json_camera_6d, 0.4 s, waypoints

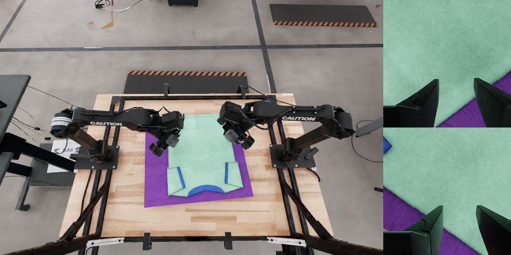R 168 41 825, -31 41 86, -68 -72 10, 31. L -84 62 820, 36 37 86, -58 81 -10, 31. Camera 928, -1 -42 -91
{"right": {"position": [0.168, 0.041, 0.825], "rotation": [-0.659, 0.557, -0.506, -0.684, -0.723, 0.096], "gripper": 0.031}, "left": {"position": [-0.084, 0.062, 0.820], "rotation": [0.728, 0.462, -0.507, -0.583, 0.806, -0.104], "gripper": 0.031}}

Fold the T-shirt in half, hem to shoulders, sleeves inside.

{"right": {"position": [0.172, -0.055, 0.878], "rotation": [-0.906, 0.170, -0.388, -0.283, -0.924, 0.258], "gripper": 0.032}, "left": {"position": [-0.108, -0.033, 0.875], "rotation": [0.907, 0.033, -0.420, -0.158, 0.951, -0.267], "gripper": 0.032}}
